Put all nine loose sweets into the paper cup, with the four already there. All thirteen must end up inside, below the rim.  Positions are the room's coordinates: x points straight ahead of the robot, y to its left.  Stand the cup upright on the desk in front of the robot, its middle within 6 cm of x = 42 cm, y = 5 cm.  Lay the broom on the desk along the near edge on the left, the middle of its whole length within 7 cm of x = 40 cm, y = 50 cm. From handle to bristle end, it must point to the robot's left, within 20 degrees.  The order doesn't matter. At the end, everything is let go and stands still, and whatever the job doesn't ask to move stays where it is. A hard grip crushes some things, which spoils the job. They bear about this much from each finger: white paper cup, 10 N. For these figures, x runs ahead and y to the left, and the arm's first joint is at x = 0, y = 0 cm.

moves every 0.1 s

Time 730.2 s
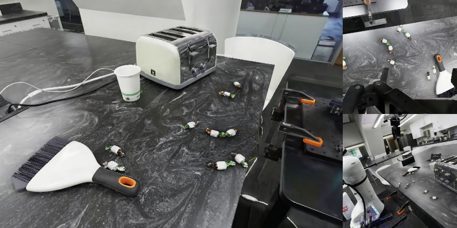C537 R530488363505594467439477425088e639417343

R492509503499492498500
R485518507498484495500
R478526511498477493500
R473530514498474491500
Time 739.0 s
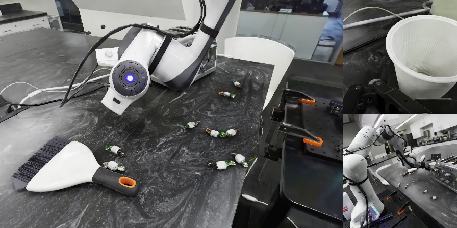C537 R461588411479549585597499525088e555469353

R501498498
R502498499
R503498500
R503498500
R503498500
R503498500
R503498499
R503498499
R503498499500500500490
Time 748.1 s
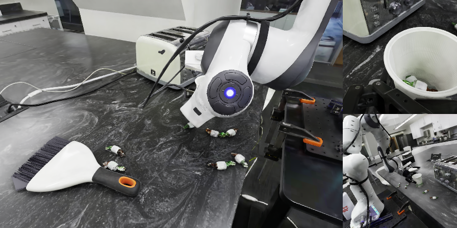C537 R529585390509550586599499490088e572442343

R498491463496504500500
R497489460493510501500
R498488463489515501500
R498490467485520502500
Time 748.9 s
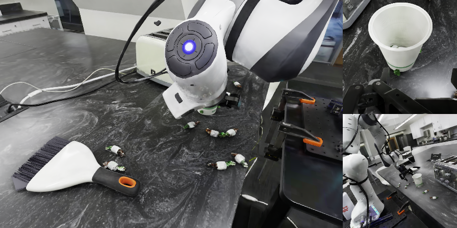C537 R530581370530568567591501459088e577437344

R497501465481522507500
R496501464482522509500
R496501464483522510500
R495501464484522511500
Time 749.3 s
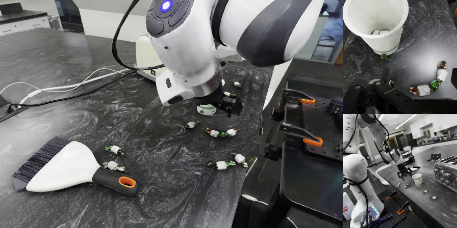C537 R530581361537579548580500440088e579435346

R496501463485523512500
R498502464486523513500
R500501464487523514500
R501501465488524515500
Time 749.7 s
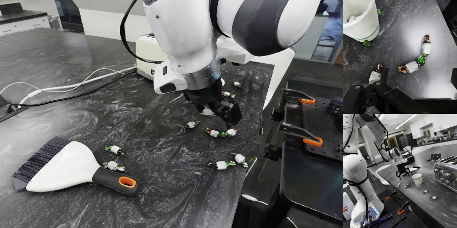C537 R529582351536588530564499423088e582433348

R501500465488524516500
R501500465489524516500
R501500466490524517500
R501500467492524517500
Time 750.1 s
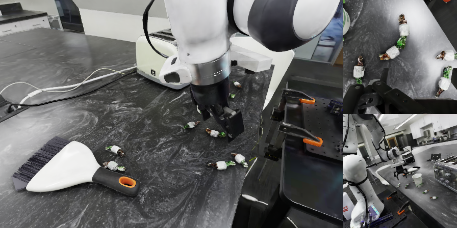C537 R528583341527595513545499411088e586430349

R501500468493524517500
R501501470494523516500
R501501473495521515500
R500500478496518513500
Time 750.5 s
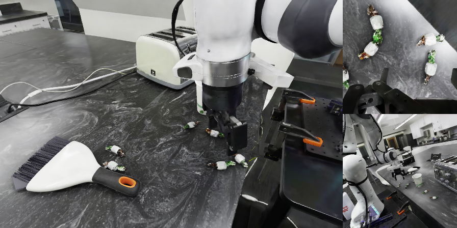C537 R529585333514599504526500403088e589428348

R500501482497514511500
R499501485498511509500
R498502488498510508500
R497502490499509507500
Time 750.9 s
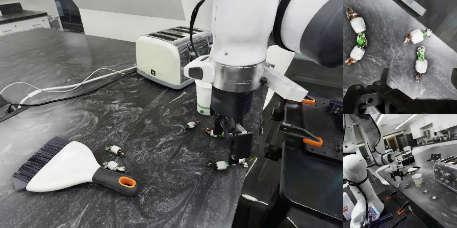C537 R529587329507600501515499401088e589428346

R497503492499508506500
R497504492499507506500
R496504494499506505500
R496503496499504504500
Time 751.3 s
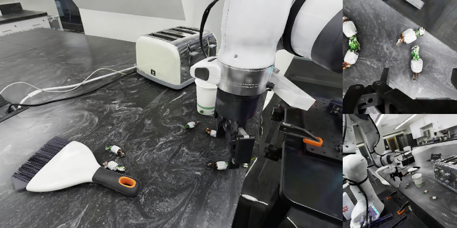C537 R530587327503600500508499400088e589428345

R496502498500502503500
R495502499
R495502499
R495502499
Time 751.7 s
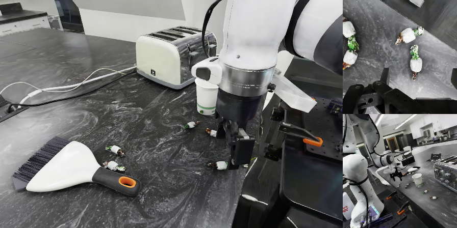C537 R529587326502600500507500400088e589428344

R496502499
R498502500
R499502500
hold
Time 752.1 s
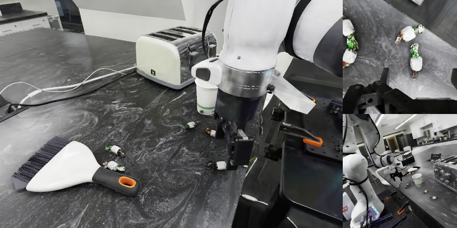C537 R529588326501600500507500400088e588429344

hold
hold
hold
hold
R497502499500499500460
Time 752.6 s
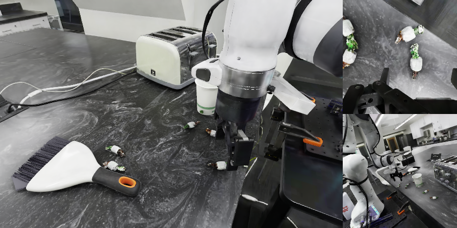C537 R529588326501600500507499400086e588429344

R495505499500498500460
R495508499500498500460
R495510499500498500469
R496513499500498500478
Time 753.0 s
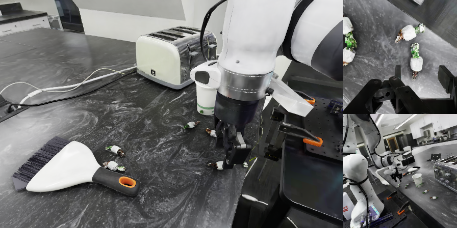C537 R528590326500600500509500400052e587430344

R497514499500499500487
R497514499
R497513499
R497512499
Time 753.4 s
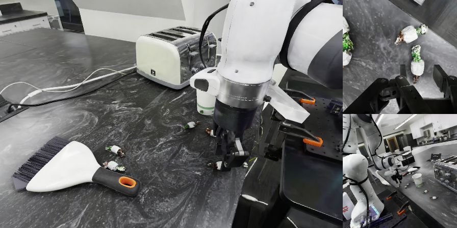C537 R528593326500600500510500400044e583432343

R497512500
R497511500
R497508500
R497505499
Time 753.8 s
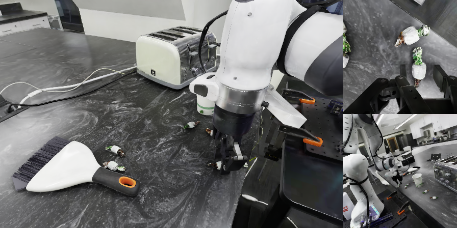C537 R528596326500600500510500400044e581434343

R497502499
R497501499
R498500500
R498500500
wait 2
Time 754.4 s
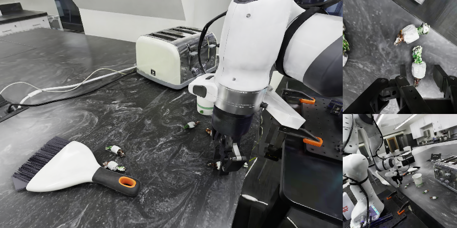C537 R528596326500600500509500400044e581434343

hold
hold
hold
R500500500500500499460
R500500500500500499460
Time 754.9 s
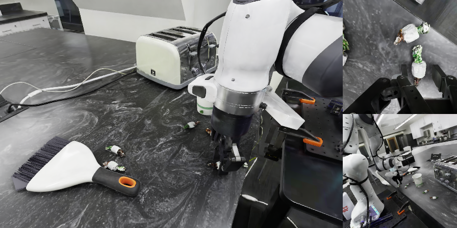C537 R527596326500600500509500400036e580434343

R500500500500500499460
R501500501500500499469
R502500501500500499477
R502500501500500499479
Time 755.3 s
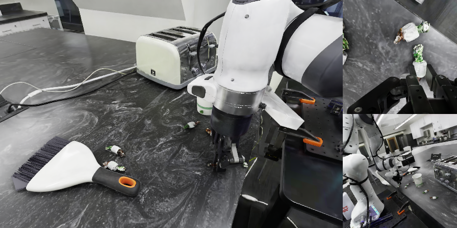C537 R527596326500600500509500400020e581434343

R502479506500499499479
R502458512500498499479
R501443529500497500490
R501434545501495501490
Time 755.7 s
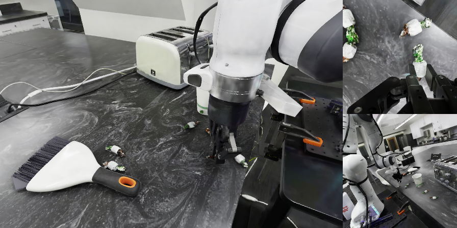C537 R525589329501600499511499401020e586430346

R506437559501494501490
R510443565501493501490
R512454559500494500490
R512463551500494500490
